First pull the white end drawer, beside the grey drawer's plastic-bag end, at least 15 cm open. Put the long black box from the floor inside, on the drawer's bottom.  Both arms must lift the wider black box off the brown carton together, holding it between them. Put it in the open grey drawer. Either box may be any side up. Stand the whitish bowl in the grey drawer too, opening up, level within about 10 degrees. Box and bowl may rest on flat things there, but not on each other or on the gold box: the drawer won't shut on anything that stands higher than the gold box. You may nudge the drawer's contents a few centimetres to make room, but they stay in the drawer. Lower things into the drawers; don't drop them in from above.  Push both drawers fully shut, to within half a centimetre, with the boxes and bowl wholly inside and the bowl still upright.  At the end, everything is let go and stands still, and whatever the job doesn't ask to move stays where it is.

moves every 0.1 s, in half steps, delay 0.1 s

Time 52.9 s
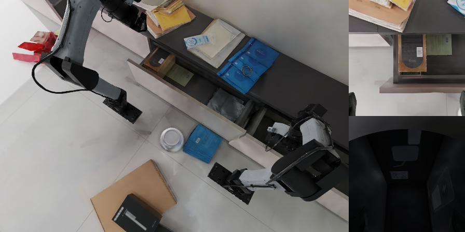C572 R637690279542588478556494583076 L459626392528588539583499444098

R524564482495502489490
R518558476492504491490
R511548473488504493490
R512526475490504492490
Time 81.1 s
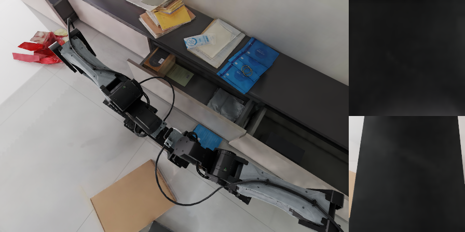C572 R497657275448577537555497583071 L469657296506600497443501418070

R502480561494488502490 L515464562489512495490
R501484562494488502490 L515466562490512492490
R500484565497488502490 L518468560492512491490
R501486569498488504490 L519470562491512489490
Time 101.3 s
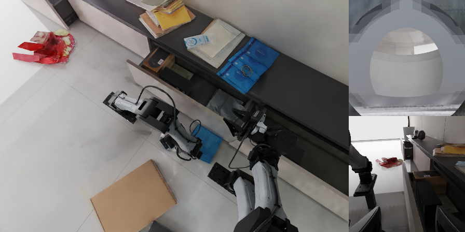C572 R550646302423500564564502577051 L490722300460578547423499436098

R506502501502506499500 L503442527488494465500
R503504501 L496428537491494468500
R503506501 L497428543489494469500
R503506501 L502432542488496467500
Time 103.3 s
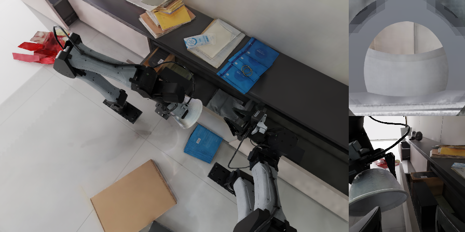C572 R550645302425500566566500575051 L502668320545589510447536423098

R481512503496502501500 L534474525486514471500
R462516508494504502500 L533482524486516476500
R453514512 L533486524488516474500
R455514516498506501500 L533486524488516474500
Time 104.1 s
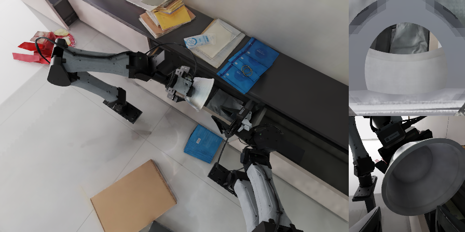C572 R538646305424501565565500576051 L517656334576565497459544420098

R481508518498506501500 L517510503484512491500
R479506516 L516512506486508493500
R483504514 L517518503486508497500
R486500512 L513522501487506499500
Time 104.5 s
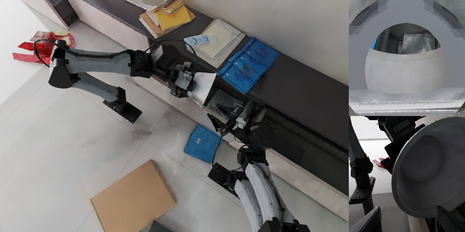C572 R534647307425501566566500575051 L520654336582557492462544419098

R488498511 L511522502488506501500
R488496503498498501500 L502520503493502504500
R489494495498496501500 L495520503497498509500
R492492491499494503500 L493518504499498510500
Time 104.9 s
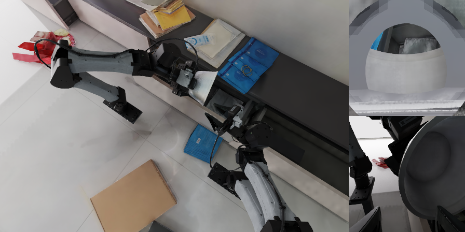C572 R533648307426502567567501574051 L522654337583555490462543418098

R492492491501494502500 L496512505499498506500
R493492493501494502500 L501504504
R493492493 L501504504
R494494494 L501504504
R494494494 L501504504
R494494494 L501504504
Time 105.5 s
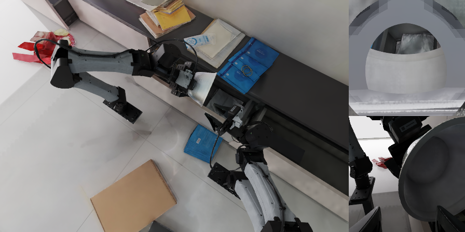C572 R533647307426502567567501574051 L521655337581557490461542418098

R494496494 L501504504
R494496494 L502504503
R494496494 L501504502
R494496494 L501504502
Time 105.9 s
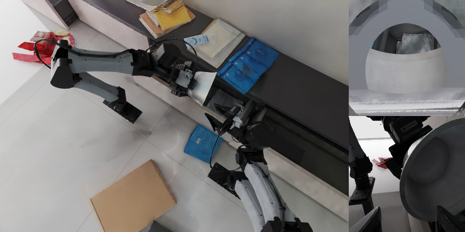C572 R533647307425501567567500575051 L521655338582557490461542418098

R494496494
R494496494
R495496496 L502504499
R496496498 L502504499
R496496498 L502504499
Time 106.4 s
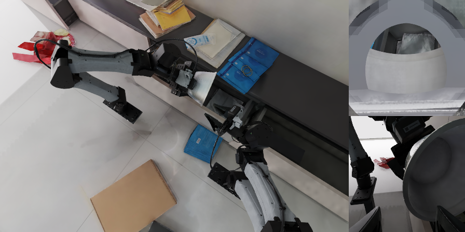C572 R532647307425501566566501575051 L521655338582557491461542418098

R496496498
R496496498
R497496499
hold
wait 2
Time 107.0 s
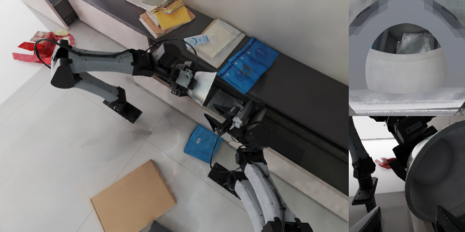C572 R532647306424501565565501576051 L521656338581557491461541418098

hold
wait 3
R492488513502500503500 L500496500500498500500
R483480528506502506500 L502490499
R476488533502502506500 L502492499
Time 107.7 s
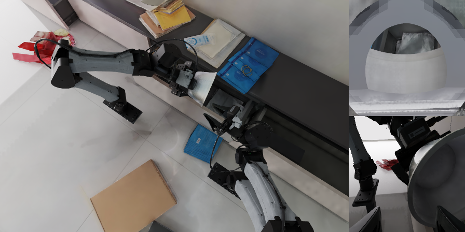C572 R531646306424500564564500576051 L521656338581557491461541418098

R479502533497504507500 L502490499
R477508537495506503495 L502490499
R474510544494508502495 L501490502
R472506545497510499492 L501490502
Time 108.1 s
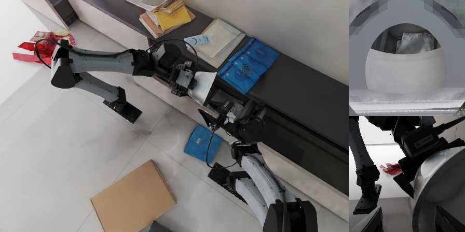C572 R525644310421496561561500579049 L521656338581558491461541418098

R472504545499510498494 L502490499
R487510528497508499500 L500494500
R499516510496506498500 L500500500
R507514503496504498495
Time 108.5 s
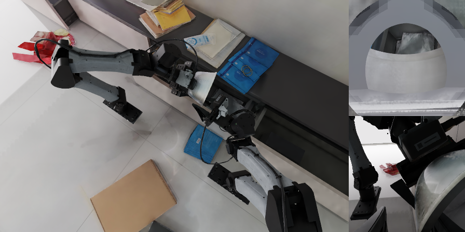C572 R519645315421497561561501579041 L521656338581558491461541418098

R506514501496504498495
R506514501496504498491
R506514501496504498491
R506512501498504497491
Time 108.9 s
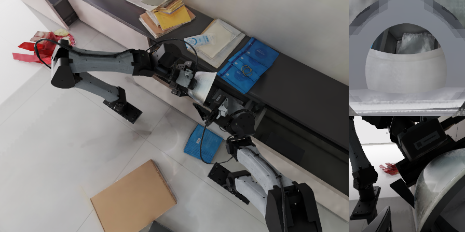C572 R519645315421497562562502579033 L521656338581557491461541418098

R506512501498504497491
R504510499499504498491
R504510499499502498491
R502510496499500498491
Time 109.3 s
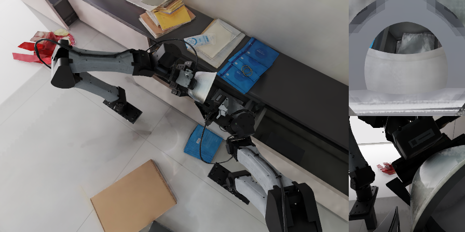C572 R520646316423498564564502577018 L521656338581557491461541417098

R501510494499500498493
R501510494499500498494 L499500503500500500506
R501510494499500498495
R501510494499500498495 L499500498501502502506
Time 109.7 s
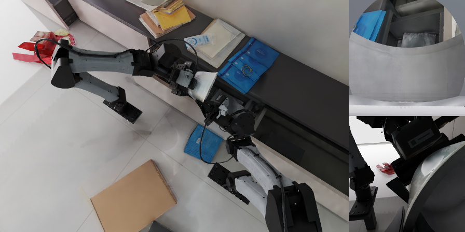C572 R520646316423498564564502577008 L521656338581557491462541417095

R501510494499498498495
R501510494499498498495
R501510494499498498506 L499500498500502500514
R501510494
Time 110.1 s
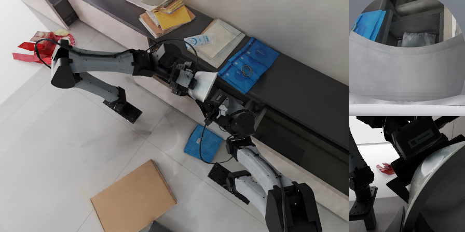C572 R520646316423498564564502577007 L521656338581557491462541417095

R501510494
R499510496
R499510496
R499510496
R501510497 L484508501501504502500
R499510496 L472514504501506502500
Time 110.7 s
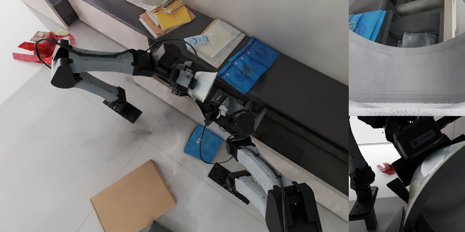C572 R520645316423498563563502577008 L521656338581557491462541417097

R501510497 L466516506499508503500
R503510501 L468510507500508500500
R503510501 L474506505499508498500
R503510501 L478506503499506498500
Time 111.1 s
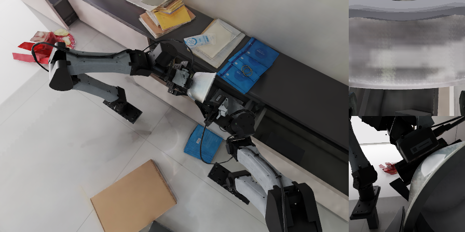C572 R519646315422498562562502579008 L517658340580559491461541417097

R504510502 L479506502499506498500
R506510501 L484504498499506498500
R506510501 L493498500499504498500
R504508502 L501494502499502498500
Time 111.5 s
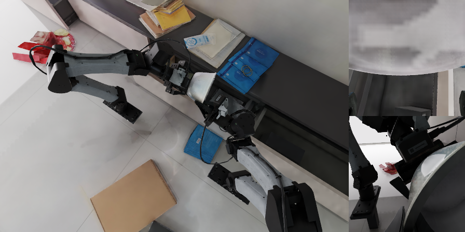C572 R519646315421498562562502579008 L514659341581558491461541418097

R504508502 L505492504499500498500
R504508502 L504492502
R504508502 L504492502
R505508504 L504492502
R505508504 L504492502
R504508502 L504492502
R504506502 L504492502
R504506502 L504494502
R504506502 L506494501
R504506502 L504492499
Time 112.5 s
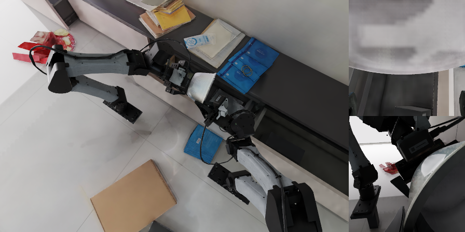C572 R519646315421498562562502579008 L514659342581558491461541417097

R504506502 L504492499
R504506502 L504490499
R504506502 L504490499
R502506503 L504490499
R501504502 L504490499
R501506502 L504490499
R507510503499506498500 L474500505497500499500
R512512504498508497500 L446510509492500503500
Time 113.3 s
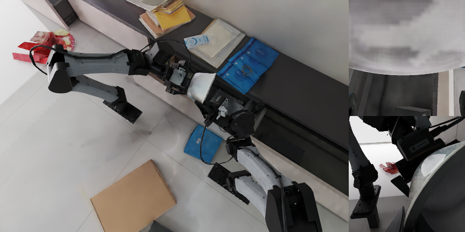C572 R519646315421498562562503579008 L514659342581558490461540417097

R513512506499508496500 L440514507492502503500
R508506509493500486500 L442512507485494503500
R503504512486492476500 L446516512476486507500
R501494523487490473500 L448504520473478506500
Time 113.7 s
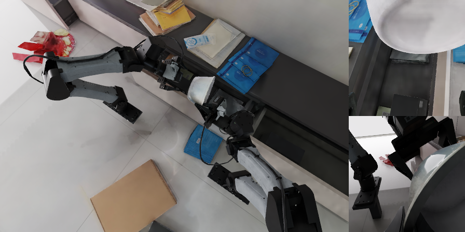C572 R520653315422510561562509578008 L507658346581558491465535413097

R499480532494488473500 L452492522472476504500
R506488534493488471500 L451490523469474504500
R510494537491490468500 L451486528469474504500
R512496540489492466500 L452482529469474501500
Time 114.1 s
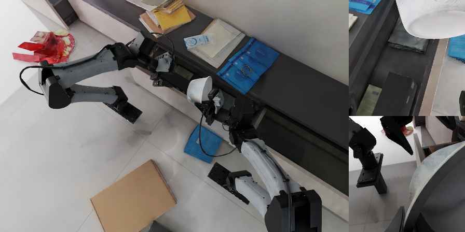C572 R521657317422532553559515579008 L497658351578562495478519404097

R514494543493492464500 L454482528469474501500
R513496544493492464500 L454488528469474504500
R512500543491490465500 L456492532469476504500
R508502540487488463500 L478492524483484499500
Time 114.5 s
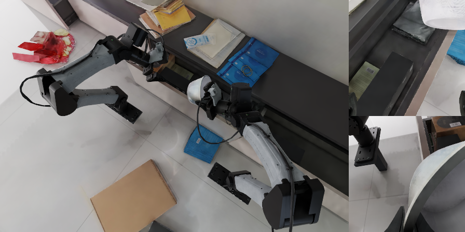C572 R522660320426554541558518580008 L488657358575566498496501400097

R505504540484486462500 L497492517495494496500
R506504542484486462500 L505492504
R506506542484484462500 L504492502
R508512540482484462500 L503494501
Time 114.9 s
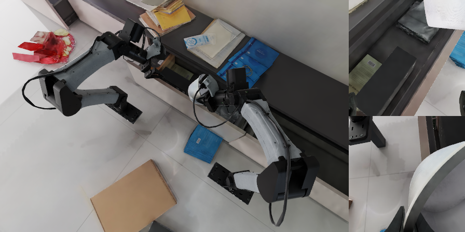C572 R523662324436573525556523580008 L486657361575566498501496400097

R511516541479484461500 L503494501
R511518541479484461500 L503496501
R509518539479484461500 L503496501
R512522540479484461500 L502496499
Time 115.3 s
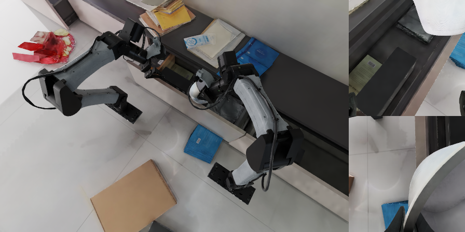C572 R525664328450587504555527579008 L486657361575566498501496400097

R518524541479484461500 L502496499
R538536539483486463500 L502496499
R559548538487486466500 L502496499
R569558521490486471500 L502496499
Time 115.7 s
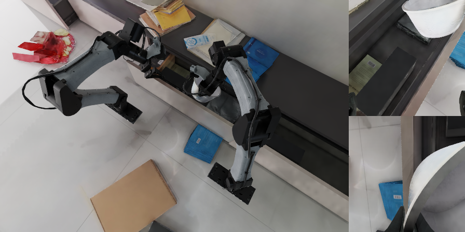C572 R528669333467594487554530578008 L486657361575566498501496400097

R574564510494488473500 L502496499
R575562500492488474500
R579562488494490477500
R583562483500490478500
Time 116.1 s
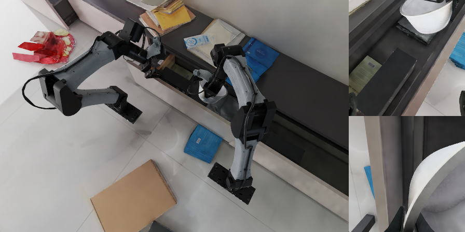C572 R537677334480596482554526580008 L487657361576565498501496400097

R585556472502494482500
R583534469509494484500
R577516468514494488500
R573516466512494489500
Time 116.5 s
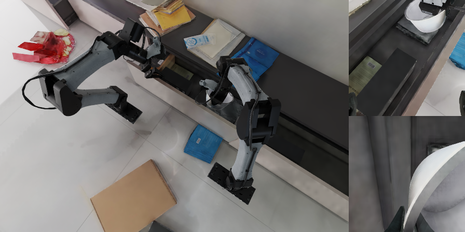C572 R549690330488597482555522581008 L487657361576565498501496400097

R572526471516498484500
R570536479521500481500
R552532492528500474500
R534526501533502471500
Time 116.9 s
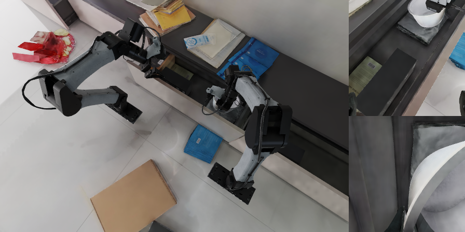C572 R558697327492599491556512582007 L487656361576565498501496400097

R526522507535502467500
R525522505534502468500
R523526492518502473500
R522526483506504479500
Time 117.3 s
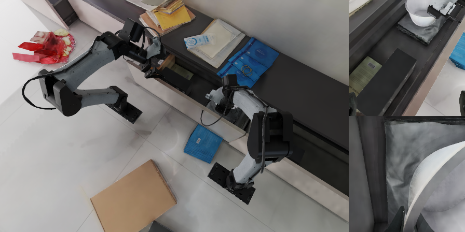C572 R561704329504599513555487583007 L487656361576565498501496400097

R518524483502504484500
R512512492502504489500
R510514493501502490500
R511516498502502492500
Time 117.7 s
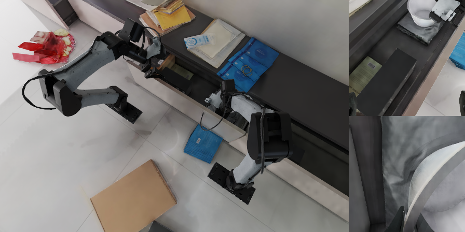C572 R564708327511598516554480582007 L487656361576565498501496400097

R509520496500502493500
R508520494497502492500
R506514494497502495500 L500502500503500501500
R506506494 L499504498
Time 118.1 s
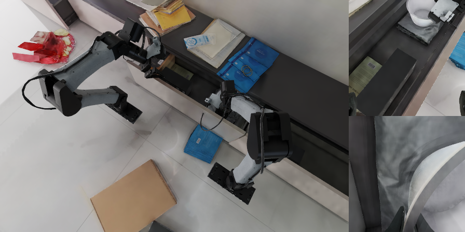C572 R564709329513597519554477581007 L487656361576565498501497400097

R504500495497502499500 L498508497504500502500
R505500497 L496512498
R502500496497502499528 L496516498
R502500496497500499528 L494518499499498506500
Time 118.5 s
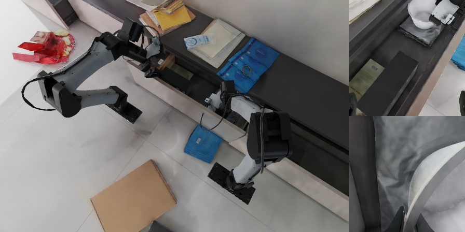C572 R564709329513597519554477581007 L487655361577563500501499400097

R502500496496502498515 L494518499499498506500
R502500496 L494518499499498506500
L496520498497498507500
R504498502 L496520498497498507500
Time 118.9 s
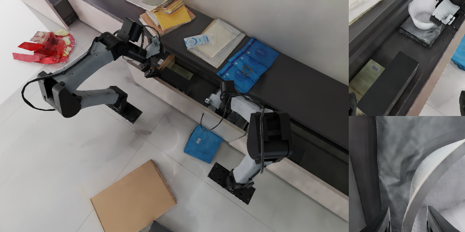C572 R564709328513597518554478581034 L487655361577563500501500400097

R504498502 L496518498497500507500
R503498505 L496518498
R502498506 L498518497
R502498506 L498518497
R502498506 L498518497496500505500
R502498506 L498518497
R502498506 L498518497496500505500
R502498506 L497518495
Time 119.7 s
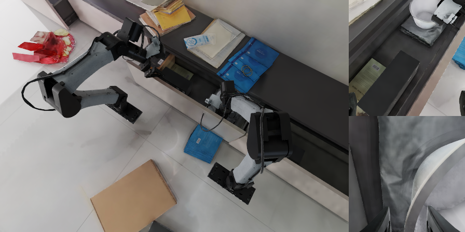C572 R564709328513598517554478582034 L487655361577564501501500400097

R502500503 L498518497
L498518497
L497518495
L497518495
L498518497
R500472500 L494528494494500509500
R497442499502502496500 L492540491492500513500
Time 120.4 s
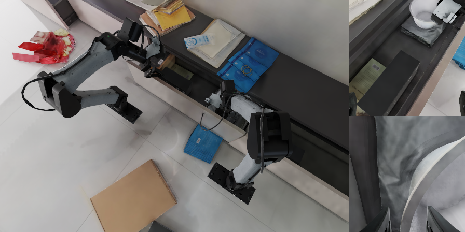C572 R564709328513598517554479581034 L487655362577564501501500400097

R497444507507502496500 L492540491492500513500
R492432513513500498500 L493536490492500510500
R488424511512500499500 L494530492494500509500
R489406505509500499500 L494526492493500507500
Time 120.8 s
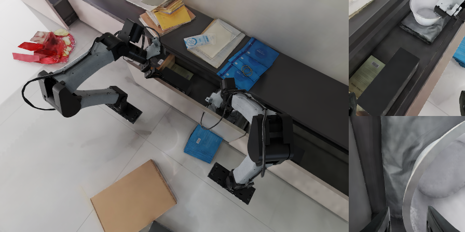C572 R564704326515598513555480581034 L486657361576565501502499400097

R491394504509500499500 L494524492493500507500
R492392503510498501500 L494524492493500507500
R499392506514502503500 L496524493494500506500
R503394508517506503500 L496524493494500506500
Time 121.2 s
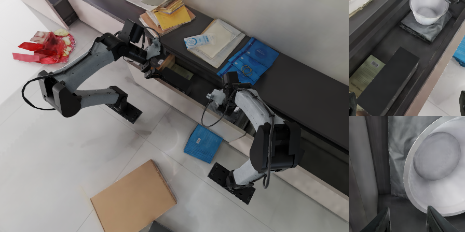C572 R564690324516598511555482582034 L486657361576566501502499400097

R506400508517508503500 L494524492493500507500
R517422489517518508500 L496522493494500506500
R528446467518530512500 L496522493494500506500
R544464444517540515500 L496522493494500506500
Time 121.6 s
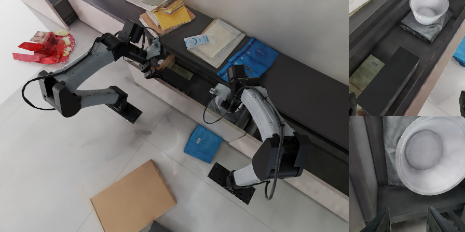C572 R565678324516597516559478578034 L486657361575566501502499400097

R549480429516546516500 L496522493494500506500
R549488426513546516500 L496522493494500506500
R546490428513546516500 L497518492494500506500
R543492428512544514500 L499512488499492506494
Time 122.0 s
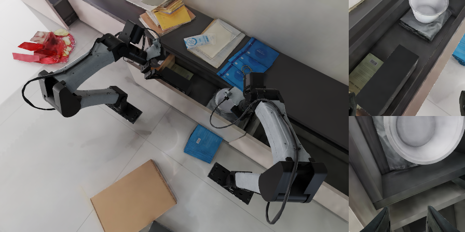C572 R574673314515597519577476560034 L486659361575567500502498400097

R540496427509542513500 L500506486503482508494
R538498427509540513500 L496508483503474512489
R535500426507538514500 L493510490503468515489
R533500427509536513500 L488524493499464520489
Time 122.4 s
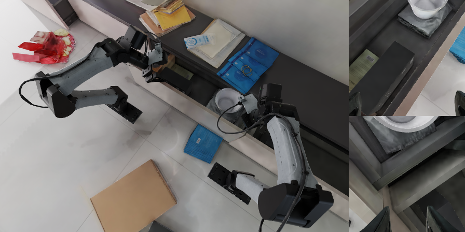C572 R583672303515597521590477538034 L487660356571570504505500400086

R533500430509536513500 L486530493498462523489
R533502430511534512500 L485530496497460524489
R531504431511532512500 L487530499498460526489
R528506433511526512500 L488520511503450522489
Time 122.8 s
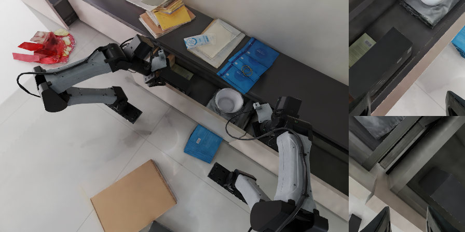C572 R591670292516596522597480517034 L486664352562578511517500401069

R523508437511524512500 L489506519506442520489
R523512437513522513494 L489502517507444517489
R523512434513522513494 L496492512508450512489
R522512432515522512489 L502490506508456509489
